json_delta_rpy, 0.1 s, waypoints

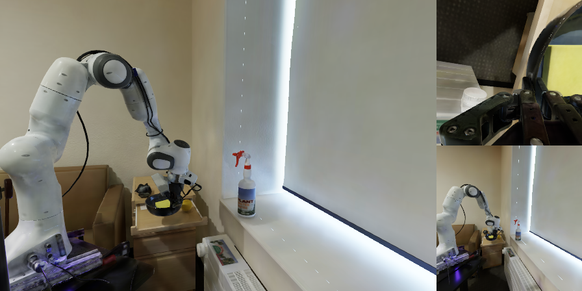R 493 -126 39, 19 31 -93, 47 80 37, 9. Camera -380 -805 479, 89 44 -13, 45 -89 1

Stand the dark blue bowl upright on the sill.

{"arm": {"position": {"x": -0.1, "y": -1.1, "z": -3.8}, "rotation": {"roll": -0.1, "pitch": 0.3, "yaw": -0.4}, "grip": 0.00}}
